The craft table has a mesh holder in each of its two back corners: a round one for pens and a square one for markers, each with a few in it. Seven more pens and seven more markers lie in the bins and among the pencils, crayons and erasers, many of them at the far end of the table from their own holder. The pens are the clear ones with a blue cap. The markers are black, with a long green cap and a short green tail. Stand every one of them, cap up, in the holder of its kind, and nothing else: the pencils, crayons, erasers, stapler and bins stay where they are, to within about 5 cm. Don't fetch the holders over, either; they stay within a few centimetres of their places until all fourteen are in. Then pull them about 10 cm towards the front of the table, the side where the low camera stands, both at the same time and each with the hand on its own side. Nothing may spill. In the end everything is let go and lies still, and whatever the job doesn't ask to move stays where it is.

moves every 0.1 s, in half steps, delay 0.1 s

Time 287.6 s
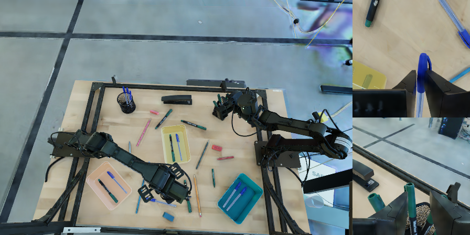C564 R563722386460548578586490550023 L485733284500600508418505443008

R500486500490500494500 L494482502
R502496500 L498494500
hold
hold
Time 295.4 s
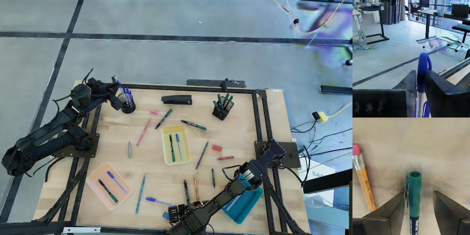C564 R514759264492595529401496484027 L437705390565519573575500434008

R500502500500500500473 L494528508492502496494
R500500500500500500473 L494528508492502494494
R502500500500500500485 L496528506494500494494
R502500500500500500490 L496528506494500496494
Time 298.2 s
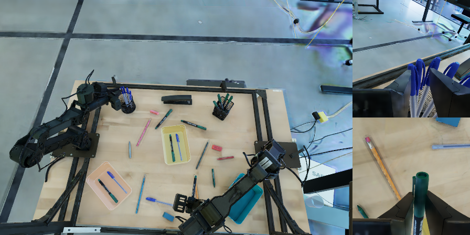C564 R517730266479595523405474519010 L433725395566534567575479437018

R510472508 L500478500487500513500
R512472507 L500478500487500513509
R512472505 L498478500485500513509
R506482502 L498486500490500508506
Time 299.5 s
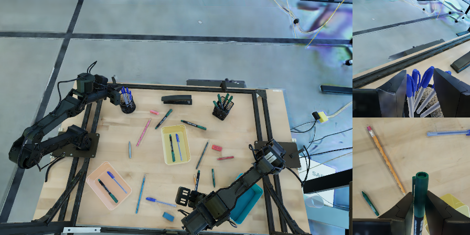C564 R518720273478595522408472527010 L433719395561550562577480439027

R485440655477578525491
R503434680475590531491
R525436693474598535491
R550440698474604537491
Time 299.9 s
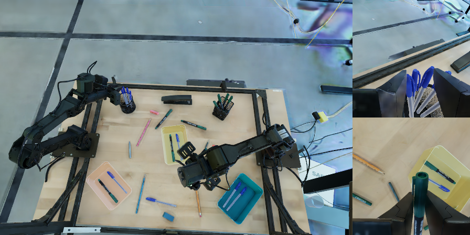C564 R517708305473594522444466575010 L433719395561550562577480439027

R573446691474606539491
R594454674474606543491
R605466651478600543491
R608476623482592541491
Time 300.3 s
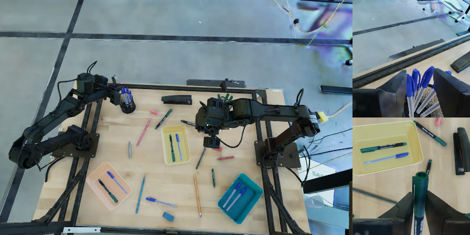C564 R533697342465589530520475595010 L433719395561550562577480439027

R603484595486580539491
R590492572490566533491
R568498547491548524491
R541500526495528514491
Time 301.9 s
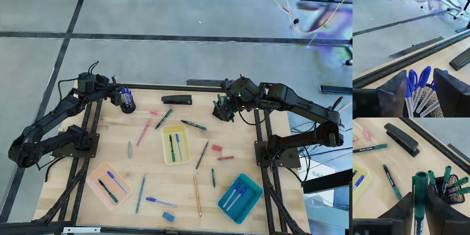C564 R556694362464582544576498566010 L435719395562551559575484436027

L534494490509522518500
L537492488511526519500
L545492484513532523500
L549492482515536525500
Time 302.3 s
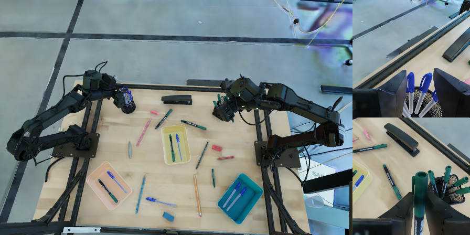C564 R556694362464582544576498566010 L441718392565556552564497424027

L555492475515540527500
L559492473517544529500
L562494467521548529500
L566494463523550529500
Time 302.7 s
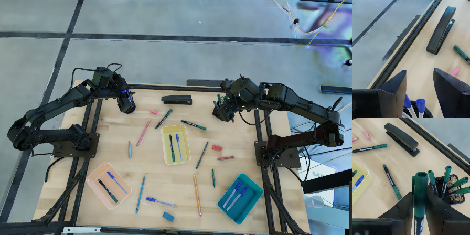C564 R556694362464582544576498566010 L452717387567563539538516409027

L568496457524554531500
L570498449526558531500
L571500442527562529500
L573500436529566529500
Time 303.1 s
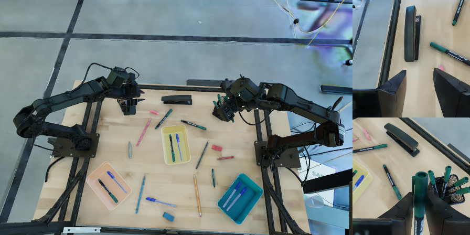C564 R556694362464582544576498566010 L466717377565573522489537408027

L573502428531568529500
L570504421531570527500
L566508415531574525500
L562508409533576522500
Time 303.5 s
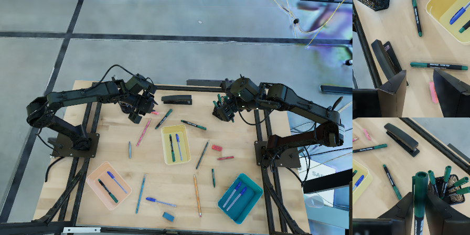C564 R556694362464582544576498566010 L480718362557582507441547435027

L557510401533576520500
L553512395533578520500
L547516392531580519500
L539518388531580517500
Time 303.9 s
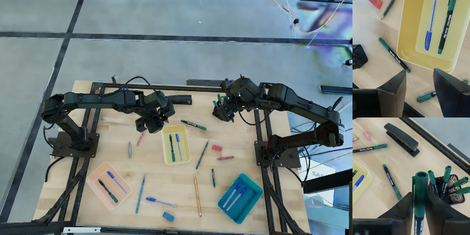C564 R556694362464582544576498566010 L489721345547588498413546480027

L530518384531580515500
L522520383529580515500
L514522383529580513500
L508522385527578511500
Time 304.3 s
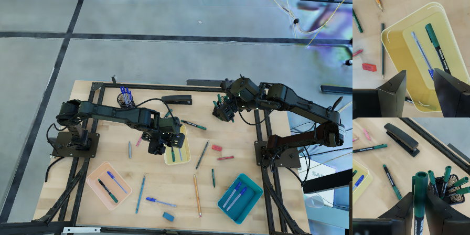C564 R556694362464582544576498566010 L495725323534594492414534539027

L501524388525576511500
L493522390522574509500
L487524395522572509500
L483522401520568507500
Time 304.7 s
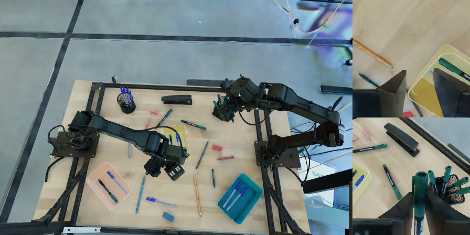C564 R556694362464582544576498566010 L495730301523597492445519581027

L479522407518564507500
L476522413516560505500
L474520423516556505500
L473520429514550505500
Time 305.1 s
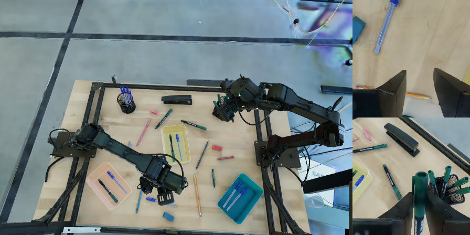C564 R556694362464582544576498566010 L491735281514599496490505599027

L473516439512544503500
L475514447508538504500
L478512457508532504500
L482510467506526502500
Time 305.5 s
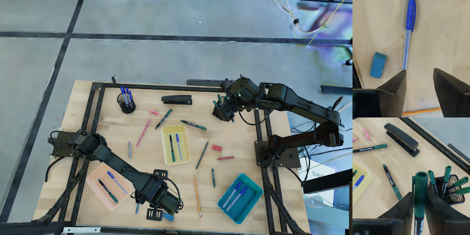C564 R556694362464582544576498566010 L486738271511599499515499599027

L487506477504518502500
L493502486502512502500
L500500496
hold
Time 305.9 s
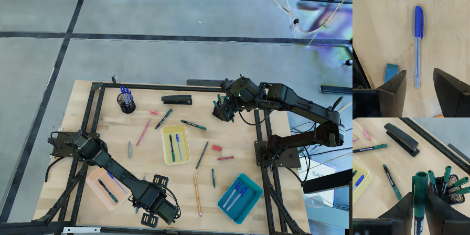C564 R556694362464582544576498566010 L484739267509600501526497596027

hold
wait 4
R504500510506500506490 L490508500
R511500521513500511490 L484516505500498500500
R513500527517500515490 L480520505
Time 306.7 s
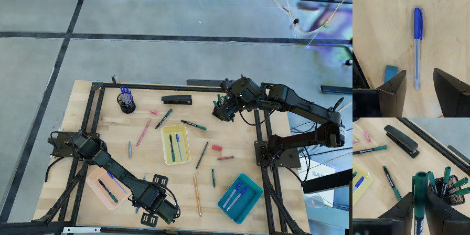C564 R557694363461580546576499565010 L483740268509600501526497596027

R513500527519500515490 L480520505
R513502525517500513490 L482520505500498498500
R513502525517500513490 L484522505
R513500525517500513491 L484522505500496500500
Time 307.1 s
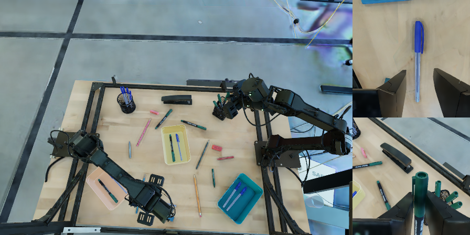C564 R560694369454569555576498565010 L479744268509600501525497597027

R513502525517500513490 L484522505
R513502525517498515491 L486524505
R513502525517498515491 L488524503
R511502525519500513490 L492526502
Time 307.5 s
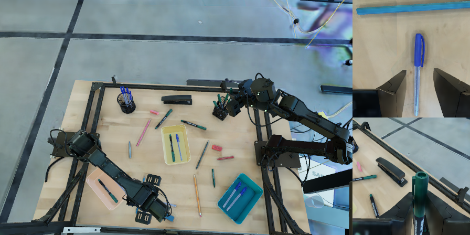C564 R562695374447557562576499565010 L476749270509600501524497597027

R511504525517500513490 L494526500
R513504525517500513490 L498526500
R513502523517500515490 L500526500
R511510521515500513490 L500526502
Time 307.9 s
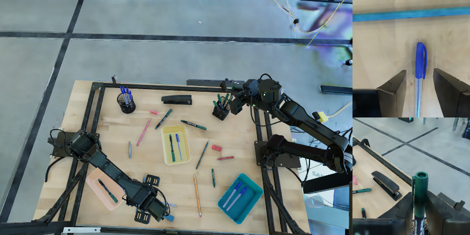C564 R565695380442544568576499565010 L475754270509600501524497597027

R509516520513500511490 L500520500
R507522516510498508491 L500516500
R507522512508498506490 L498514500
R504526506 L500510502
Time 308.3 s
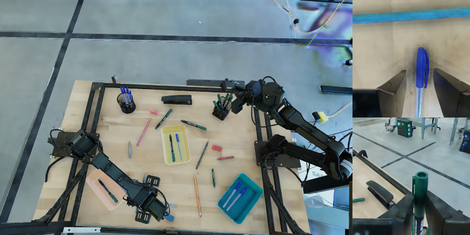C564 R567699383439534572576499565010 L475758270509600501524497597027

R500530502
R498530500 L500500498500498500474
R498528500 L500498498500498500474
R496528500500500496490 L500498500500500500486
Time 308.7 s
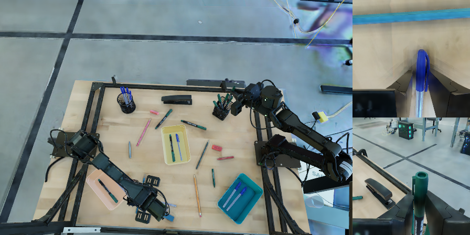C564 R567704384439533572576499565010 L475759270509600501524497597011

R494530500500500492490 L500500500500500500494
R490528500500500492491 L500502500500500500494
R490530502500500492491 L500498500500500500494
R490528502500502492490 L500488500
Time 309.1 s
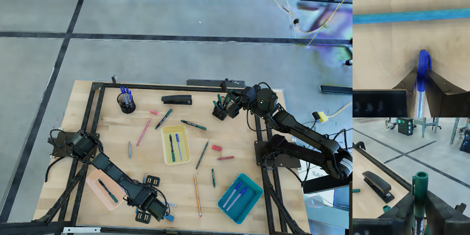C564 R566710384440535572575496565010 L475759270509600501523497597007

R492530500500502492490 L500478500
R492530500500500492490 L500472500
R492530500500500492491 L500470500
R492528500500500492490 L502470500
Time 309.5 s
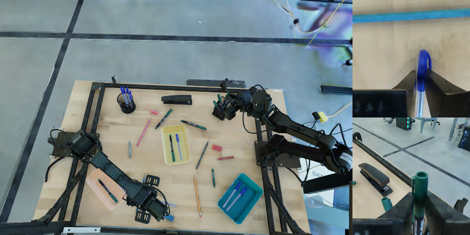C564 R564715384442539572575492565010 L475755270509600501523497597007

R492528500500500492491 L502470498
R492530500500502492490 L500470500
R490528500500500492490 L500470500
R492530502498500492490 L500468498
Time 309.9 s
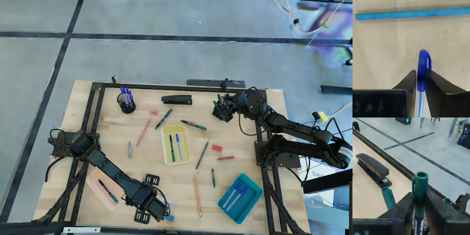C564 R563721384445542572575487565010 L475749270509600501524496597008

R492528502500500492490 L500470500
R494524500500502494491 L500470500
R496520500500502494490 L502472500
R498518500 L502470500
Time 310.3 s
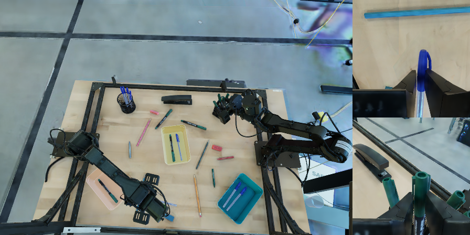C564 R561726384447545572574484565010 L475743270509600501524496597008

R498516500 L500472500
R500510500 L498482500
R500504500 L500492500494454500494
L500498500488408501494
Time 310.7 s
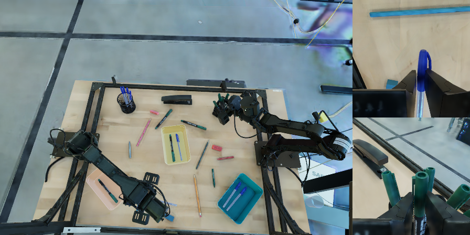C564 R561728384448546572574484565010 L475739270509600501516497599008

R500504500500500500514 L500500500486384503494
R500502500500500500511 L500500500486384503494
R500502500500500500509 L502500500486386503494
R500500500 L500500498486386503494
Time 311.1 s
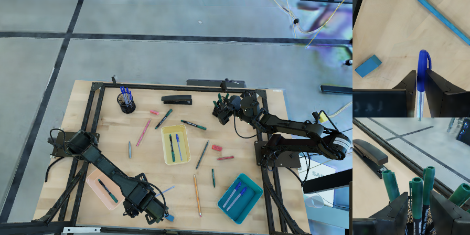C564 R561729384448546572574484565020 L474738270508600501438504578008

R500490500494500494500 L500488498490416502494
R500482500487500489500 L500480500494446502494
R500476500485500489500 L502474500494462500494
R500478500485500489500 L500474500494462500494
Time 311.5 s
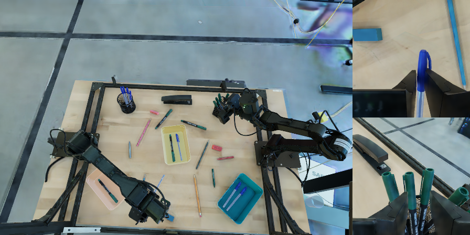C564 R561726384451553569574483566020 L474736269508600501409507542008

R500476500485500489500 L500472498494460500494
R502478500485500487500 L500472500496460500494
R500480498485500487507 L500472500496460500494
R500478498485500489507 L500474500496460502494
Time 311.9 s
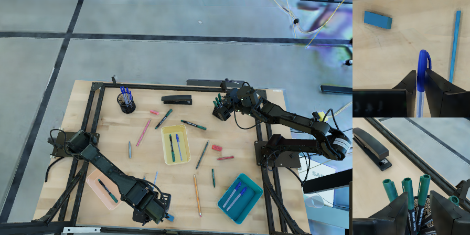C564 R562722384456564563572483567023 L474730269508600500401508515008

R500486500490500492500 L502484500496476502494
R500494500 L502496500498492500494
hold
hold
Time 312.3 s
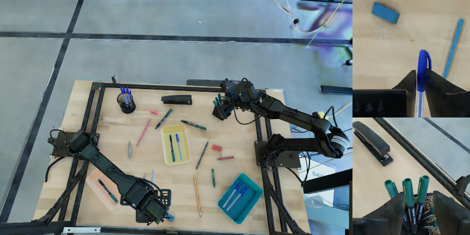C564 R562720383458569559572484568027 L474728269508600500400508504008

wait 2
L502496508500496500494
L514486533498484496494
L525470567496466492494
L533456601494448490494
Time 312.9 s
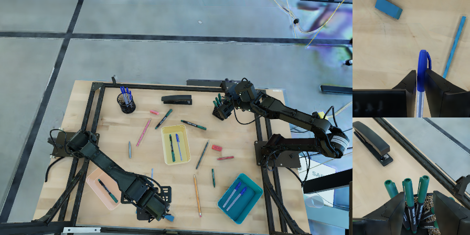C564 R562720383458569559572484568027 L475726273509600500400509497008

L532446631491432488494
L526438655487420485494
L512434676487410481494
L493434687487402477494
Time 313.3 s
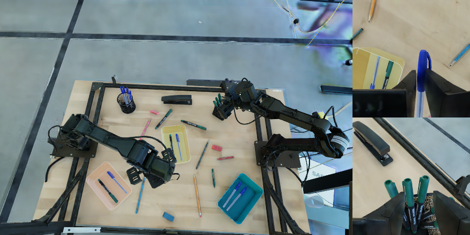C564 R562720383458569559572484568027 L481715299519598500415517450008

L469438692485396475494
L447442689485394473494
L426448676485396471494
L412456658487398471494
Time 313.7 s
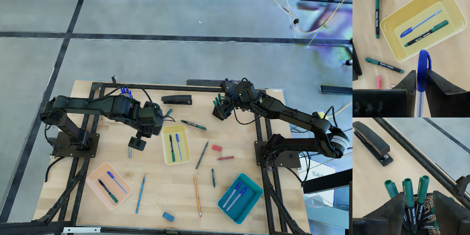C564 R562720383458569559572484568027 L475702336533594511474521406008

L401464639486402469494
L398472617488408469494
L400480593491418470494
L409486570495430474494
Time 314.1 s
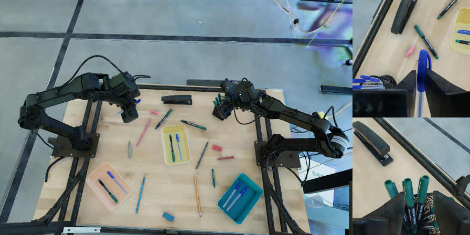C564 R562720383458569559572484568027 L454695364540586532548510413008

L422492552495442478494
L442496535497458482494
L465498520500476490494
L488498509500490496494
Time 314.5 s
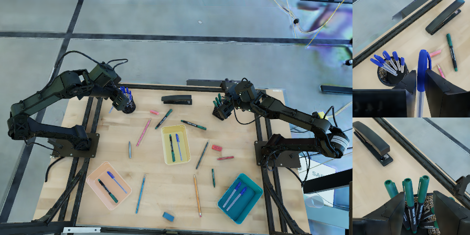C564 R562720383458569559572484568027 L443693372538582542572501431008

hold
hold
hold
hold
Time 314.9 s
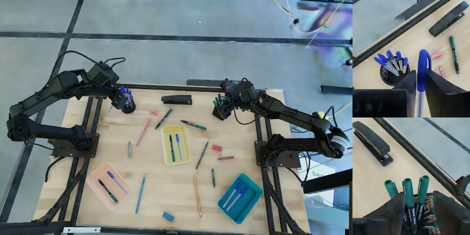C564 R562720383458569559572484568027 L442693372538582543574501433008

R496500500502498500500
R488496499502492496500
R478496495501484486500
R464492494503474480500
R451492490505468476500
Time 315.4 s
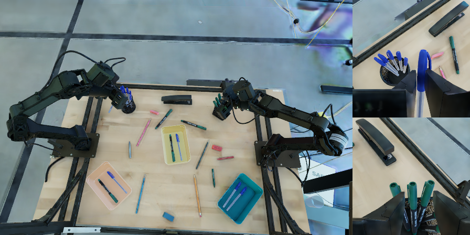C564 R557719383458571556563479574027 L442693372538582543574501433008

R441492487509460470500
R433494481508452466500
R425496476510446463500
R418498468510442461500
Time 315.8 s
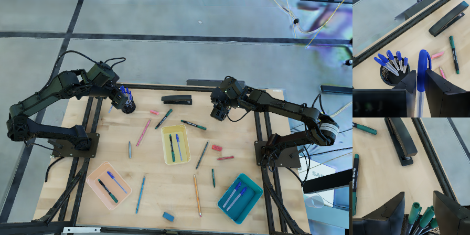C564 R546718380458577548536465587027 L442693372538582543574501433008

R414504462512436459500
R410508456512432459500
R409514448514430459500
R409516440514428459500
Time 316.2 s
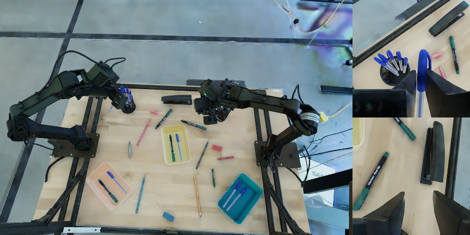C564 R526719371462586534477456586027 L442693372538582543574501433008

R415522434514426461500
R418526428512424463500
R424532422512424463500
R432536419512428465500
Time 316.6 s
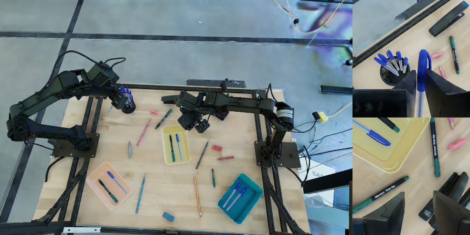C564 R509725357471593523427463557027 L442693372538582543574501433008

R442538421511432469500
R450536422509436474500
R458536428509440476500
R469534431507446478500
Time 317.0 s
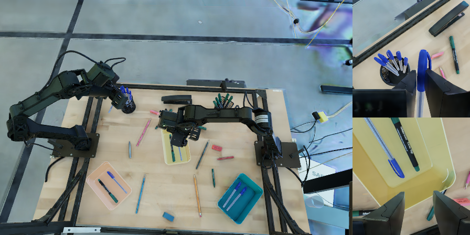C564 R499732343479596518405475521027 L442693372538582543574501433008

R477530441505454482500
R484524451505464486500
R486518467504474490500
R493512480502484494500
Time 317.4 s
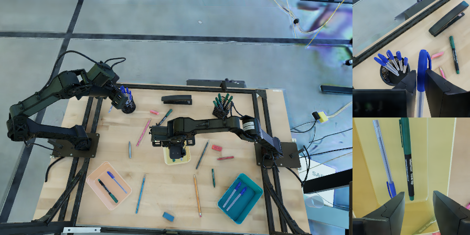C564 R495738332485598515401487491027 L442693372538582543574501433008

R498504492500492498500
hold
hold
hold
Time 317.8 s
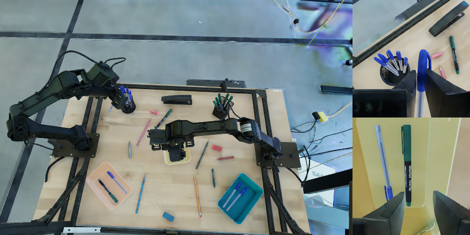C564 R494739330486598515402489486027 L442693372538582543574501433008

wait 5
R502510492502500496500 L496502510512500489494
R503516486502500494500 L493500522523500479494
R505520482502500492500 L491500528529500475494
R503520482502500492500 L491500528531500474494
R503522484504500494500 L491502528531500474494
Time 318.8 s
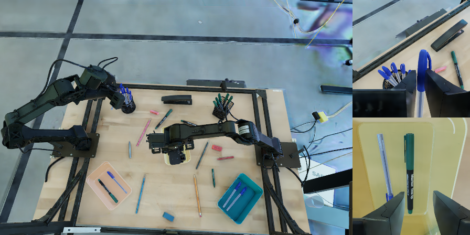C564 R495742327490598516401493485027 L441693377548569554574501433008

R505522484504500494500 L491504528529500475494
R505524484502500494500 L491504528529500475494
R503522484502500494500 L491504526529500477494
R503524488502502494500 L491504526529500477494
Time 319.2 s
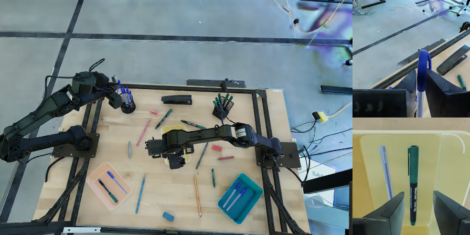C564 R496746324495598517401497485027 L439695383559547566574501433008

R504524490502500494500 L491506526527500475494
R502526490 L493510522523500479494
R502524494 L495514518521500481494
R502526496 L495520514517500487494
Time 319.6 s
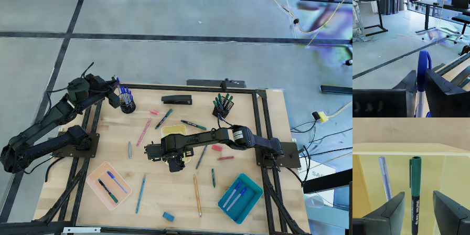C564 R496751322498598518401500485027 L438696388564525572575500433008

R500528500 L494524510514500489494
R500524500 L498526504506500494494
R500520500 L500528502
R500514500 L500528500
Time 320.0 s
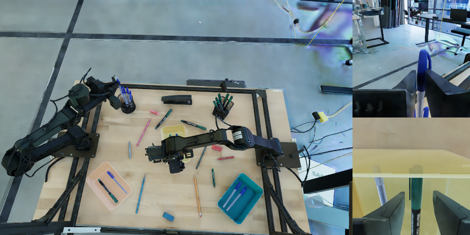C564 R496756322497598518401500485027 L438702389566516574574501433008

R502514500 L500530500500500502494
R502508500 L502530500500500504494
R502506500 L502528502500500508494
R502504500500500498473 L504528502500500508494
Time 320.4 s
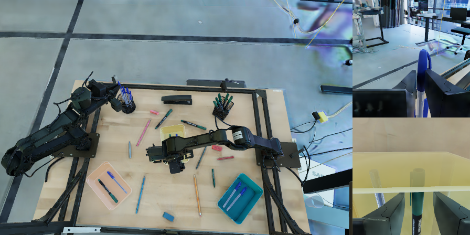C564 R496757322497598518401500485027 L438706389566516574574502433008

R502504500500500498473 L504528502498500508494
R500504500500502498485 L506530500498500508494
R500502500500502500490 L504530500498500508494
R500490500500500502490 L504530500498500508494
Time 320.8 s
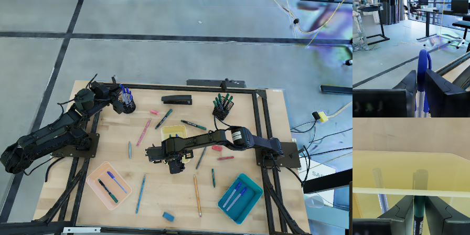C564 R496758322498598518401501485011 L438712389565520573574505433008

R502478500500500502490 L504528502498498508494
R500472500500500504490 L504528502500500508494
R498470500 L504528502500500508494
R500472502500500504490 L504530502498500508494
